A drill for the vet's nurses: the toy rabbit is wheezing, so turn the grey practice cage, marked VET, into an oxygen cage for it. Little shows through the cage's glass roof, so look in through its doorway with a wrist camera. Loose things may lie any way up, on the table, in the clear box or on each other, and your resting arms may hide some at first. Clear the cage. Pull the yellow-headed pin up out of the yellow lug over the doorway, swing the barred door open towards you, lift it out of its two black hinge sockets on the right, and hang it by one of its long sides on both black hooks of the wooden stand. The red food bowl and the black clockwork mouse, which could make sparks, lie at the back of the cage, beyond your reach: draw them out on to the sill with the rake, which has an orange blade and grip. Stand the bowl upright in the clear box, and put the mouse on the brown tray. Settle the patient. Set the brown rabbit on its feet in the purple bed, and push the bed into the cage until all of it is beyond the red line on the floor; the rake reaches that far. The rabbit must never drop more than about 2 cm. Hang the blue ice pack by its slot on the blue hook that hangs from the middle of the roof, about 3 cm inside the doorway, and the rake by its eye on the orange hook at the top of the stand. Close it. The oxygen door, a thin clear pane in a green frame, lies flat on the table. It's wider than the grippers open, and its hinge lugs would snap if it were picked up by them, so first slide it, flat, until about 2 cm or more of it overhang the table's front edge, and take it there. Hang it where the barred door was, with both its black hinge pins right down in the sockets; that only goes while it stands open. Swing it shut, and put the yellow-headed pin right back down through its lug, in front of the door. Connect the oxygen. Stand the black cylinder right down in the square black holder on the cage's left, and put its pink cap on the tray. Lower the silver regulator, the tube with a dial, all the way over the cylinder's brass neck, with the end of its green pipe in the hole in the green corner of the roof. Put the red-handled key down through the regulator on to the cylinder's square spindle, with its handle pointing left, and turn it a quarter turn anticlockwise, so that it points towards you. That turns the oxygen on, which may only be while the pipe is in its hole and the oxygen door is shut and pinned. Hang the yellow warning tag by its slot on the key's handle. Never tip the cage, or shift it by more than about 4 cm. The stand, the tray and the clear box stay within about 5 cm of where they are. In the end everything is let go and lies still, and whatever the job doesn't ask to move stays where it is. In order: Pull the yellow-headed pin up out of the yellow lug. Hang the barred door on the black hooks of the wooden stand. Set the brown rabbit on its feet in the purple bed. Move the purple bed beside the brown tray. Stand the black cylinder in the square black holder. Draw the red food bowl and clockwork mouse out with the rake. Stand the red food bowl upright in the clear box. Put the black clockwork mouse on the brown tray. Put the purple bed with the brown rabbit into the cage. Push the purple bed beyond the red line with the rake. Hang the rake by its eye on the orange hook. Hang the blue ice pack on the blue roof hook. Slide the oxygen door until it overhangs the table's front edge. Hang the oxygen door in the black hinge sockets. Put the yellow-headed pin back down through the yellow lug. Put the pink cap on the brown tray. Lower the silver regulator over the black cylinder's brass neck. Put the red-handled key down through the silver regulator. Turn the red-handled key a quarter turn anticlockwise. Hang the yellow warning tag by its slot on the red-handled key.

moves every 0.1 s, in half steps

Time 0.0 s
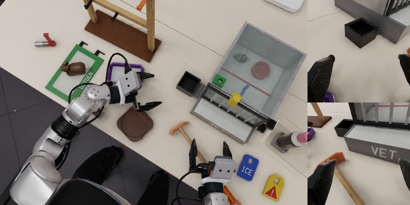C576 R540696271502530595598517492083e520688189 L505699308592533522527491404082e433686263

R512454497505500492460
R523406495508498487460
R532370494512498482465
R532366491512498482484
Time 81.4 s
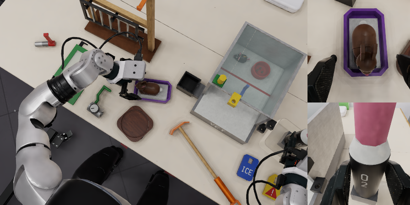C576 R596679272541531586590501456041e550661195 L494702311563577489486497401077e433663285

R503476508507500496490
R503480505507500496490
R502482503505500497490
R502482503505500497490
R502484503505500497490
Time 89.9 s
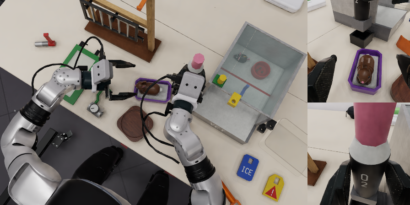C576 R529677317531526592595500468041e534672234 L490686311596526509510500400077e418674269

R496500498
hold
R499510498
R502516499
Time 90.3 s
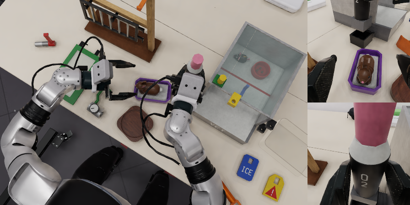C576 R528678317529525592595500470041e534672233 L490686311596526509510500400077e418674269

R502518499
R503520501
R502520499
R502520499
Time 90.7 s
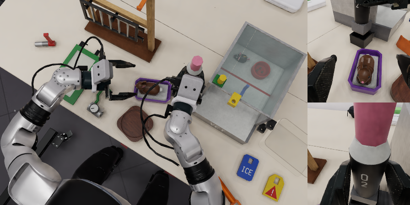C576 R529680317529525592595500470041e534673233 L490686311596526509510500400077e418674269

R502520499
R502520499
R500520500
R500518500
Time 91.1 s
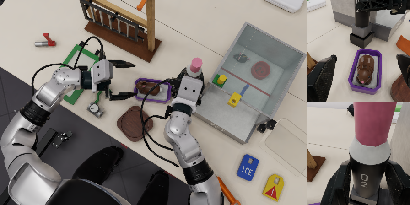C576 R529683317530525592595500470041e533674232 L490686311596526509510500400077e418674269

R500520500
R500520500
R500520500
R500520500
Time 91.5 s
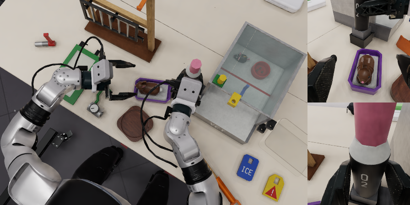C576 R529685317530525592595500469041e533675232 L490686311596526509510500400077e418674269

R502520499
R500520500
R500520500
R500520500
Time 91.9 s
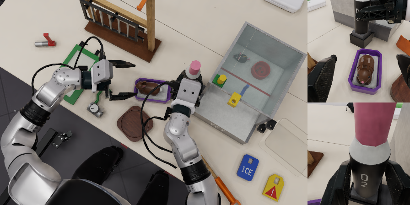C576 R529688317530525592595500470041e532676231 L490686311596526509510500400077e418674269

R499514498
R501508497
R499506498
R499506498
R500504500
R499504498
R500504500
R499504498
R499504498
R499504498
R499504498
R499504498
R500504500
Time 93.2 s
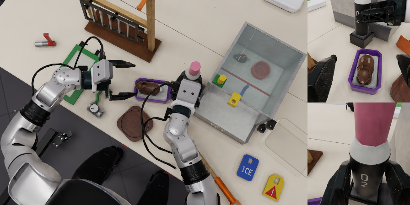C576 R529689317530525592595500469041e532677231 L490686311596526509510500400077e418674269

hold
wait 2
R500502500500500500514
R500502500500500500513
R500502500500500500511
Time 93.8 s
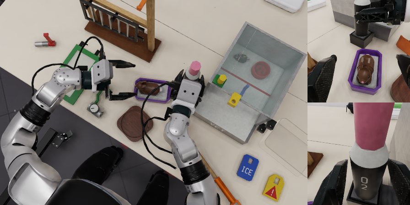C576 R529688317530523593595501469052e532677231 L490686311596526509510500400077e418674269

R499508498
R499508498
R499508498
R499508498
R501508497
R501508497
R499506498
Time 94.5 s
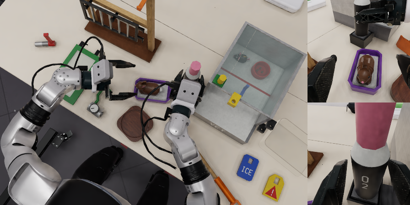C576 R529688317530524593595500470052e532677231 L490686311596526509510500400077e418674269

R501506497
R501506497
R499506498
R501506497
R501506497
R501506497
R502508499
R502508499
R502506499
R502506499
R501506497
R501506497
R502506499
R502506499
R502506499
R502506499
R502506499
R502506499
R499504498
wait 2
R494500487
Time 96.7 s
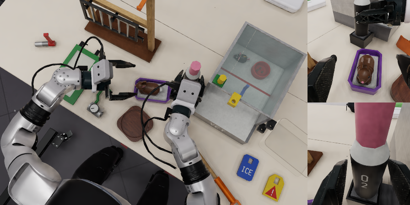C576 R529689317530524592595500469052e532677231 L490686311596526509510500400077e418674269

R489496476
R487494465
R484492465
R486486461499496503490
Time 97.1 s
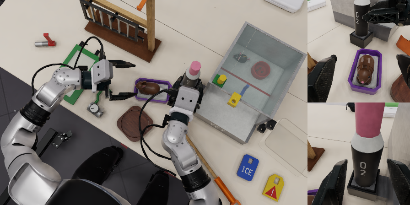C576 R527688311530524592595500469050e534678227 L490686311596526509510500400077e418674269

R489480454498492504490
R492474451498488504494
R492470451501488504500
R497456437500476507500
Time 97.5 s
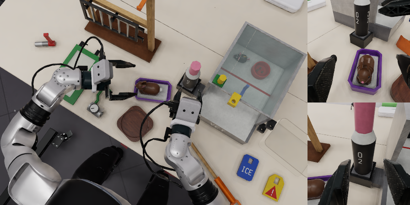C576 R527683303523526594597501476043e539676220 L490686311596526509510500400077e418674269

R505442423499464510500
R507428412500456512500
R498422413501454516500
R498420413501454516500
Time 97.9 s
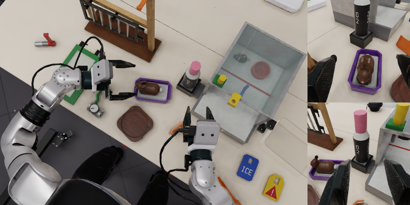C576 R529673287499529596600505499043e549665203 L490686311596526509510500400077e418674269

R501418413504454517500
R506416415505454516500e493416395
R512410416507456514500e479428409
R521430422508460509500
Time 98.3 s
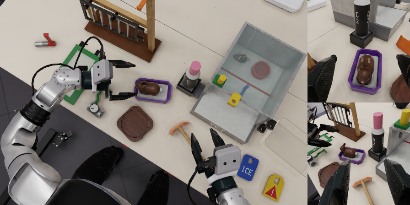C576 R529665273473530591596515524043e549652186 L490686311596526509510500400077e418674269

R529456424508464502500
R531476434509472496500
R539510443503482491500
R539536450500486488500
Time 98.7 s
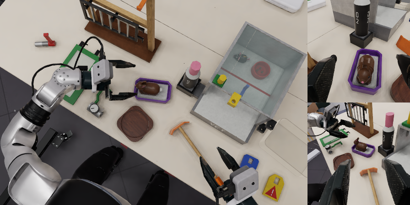C576 R533662259453527584588515544043e544654178 L490686311596526509510500400077e418674269

R541556454498490487500
R531540470498494489500
R529548471498496489500
R529558467496494491500
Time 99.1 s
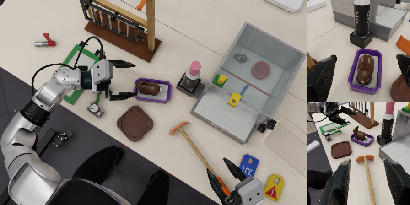C576 R538670254451529582587510549043e541658175 L490686311596526509510500400077e418674269

R534574461495494489500
R527554473496496491500
R526556471496496491500
R528562465496496491500
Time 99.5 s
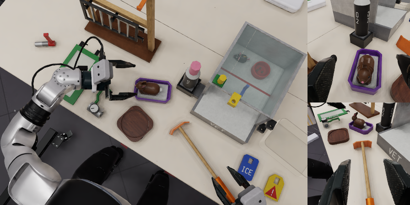C576 R542679249450533580586506552043e539661175 L490686311596526509510500400077e418674269

R533570462495496489500
R524554470495496492500
R520546472496496493500
R517542475497496495500
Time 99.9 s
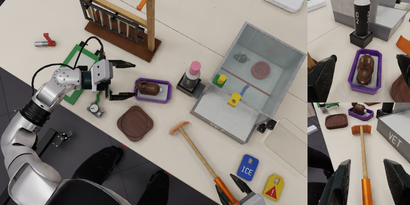C576 R546688244449536578584502554043e538665175 L490686311596526509510500400077e418674269

R518540476497498495500
R516534477495498496500
R513528480495498496500
R511524483
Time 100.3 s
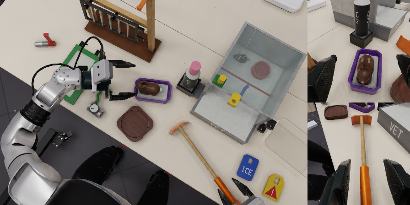C576 R548693242448538577583500556043e538667177 L490686311596526509510500400077e418674269

R509522485e505488497
R509520485496500498500e506486498
R507516486
R508516487
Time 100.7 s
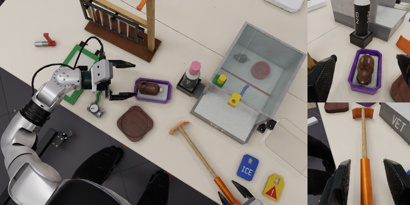C576 R549696240448539576582500557043e539666177 L490686310596526509510500400077e418674269

R508510490
R505506490
R503504491
R503504493
R503504493
R503504493e504488495
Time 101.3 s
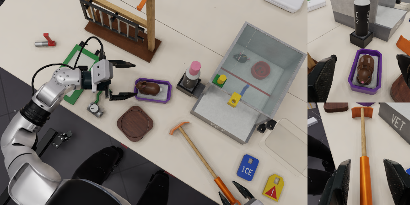C576 R549697240448539575582499557043e539666177 L490686310596526509510500400077e418674269

R503504493
R503502493
R505500492
R505500492
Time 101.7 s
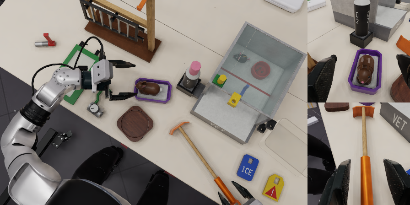C576 R549697240447539575582499558043e539666177 L490686310596526509510500400077e418674269

R505500492
R505500492
R506500494
R506500494
R506500494
R506500494
R506500494
R506500494
R504500495
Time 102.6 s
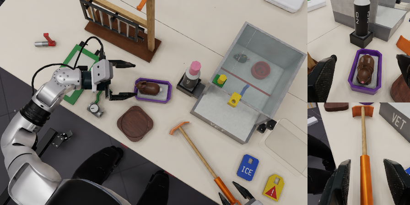C576 R549697240448540575582500557043e539665177 L490686310596526509510500400077e418674269

R502500496
R502500496
hold
hold
hold
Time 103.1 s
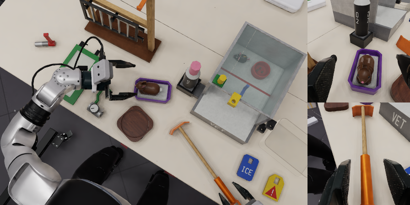C576 R549697239448540575582500557043e539665177 L490686310596526509510500400077e418674269

hold
hold
hold
R495516508
R488532515
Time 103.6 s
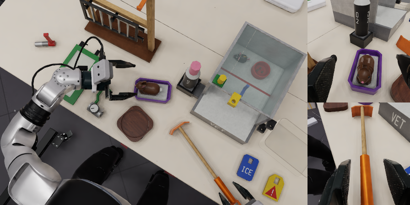C576 R549698240448539576583500556043e539666177 L490686310596526509510500400077e418674269

R483544518
R484544515496498498500
R485538514
R486534512
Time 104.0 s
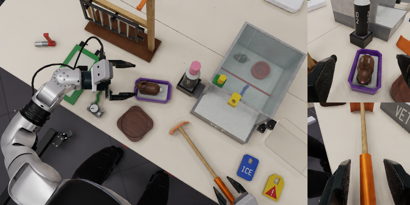C576 R547704243448540576583500556043e539670180 L490686310596526509510500400077e418674269

R490524507
R494514502
R496506501497498499460e506494501
R497504502500498500460e506494501
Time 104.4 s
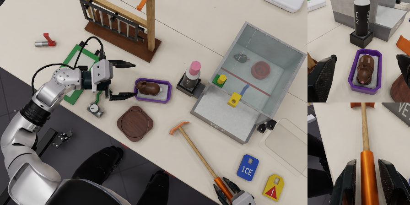C576 R546706243448541575582500557023e539670180 L490686310596526509510500400077e418674269

R497502502500498500472
R497500502501500502484
R497502502500500500484
R497500502500500500484
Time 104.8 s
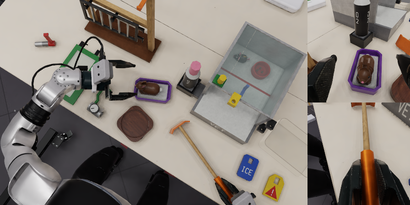C576 R546706244449541576583499556017e539669180 L490686310596526509510500400077e418674269

R496484501
R496466501
R498450504
R498444508
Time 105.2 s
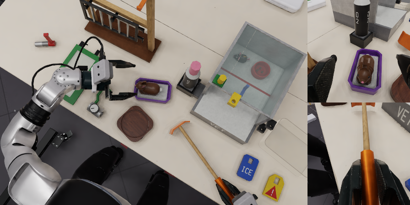C576 R546701243449542575582500557017e540666178 L490686310596526509510500400077e418674269

R497462507
R499478506
R501492504
R501496502
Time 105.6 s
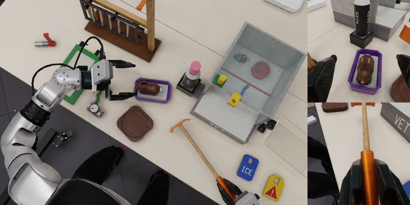C576 R546698243449541575583500556017e540663177 L490686310596526509510500400077e418674269

hold
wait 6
R510466493488504493490
R521432484477510484490
R527406482470514476490
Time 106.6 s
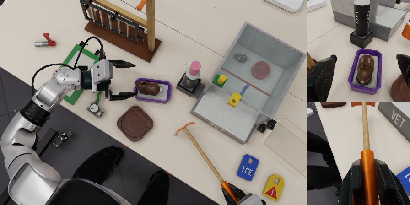C576 R548692240454553571585501553017e541654174 L490686310596526509510500400077e418674269

R527394490474516474490
R533386495476516470490
R538382492476516468490
R537390483475518469490
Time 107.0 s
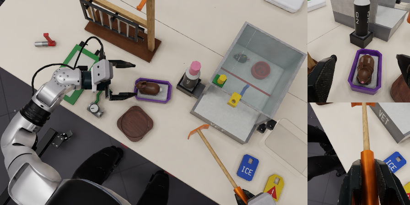C576 R552675237469570564589498546017e540641172 L490686310596526509510500400077e418674269

R535404473472524468490
R518436465479532471490
R501462458486540471490
R493498467499544479490
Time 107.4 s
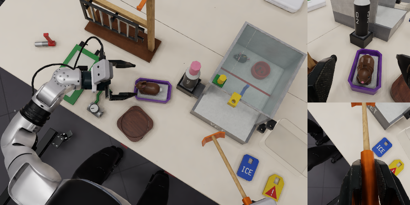C576 R553665232490581558594488533017e539640171 L490686310596526509510500400077e418674269

R494520483510544486490
R507540514523536502490
R521550539528526513490
R521542532517516515490
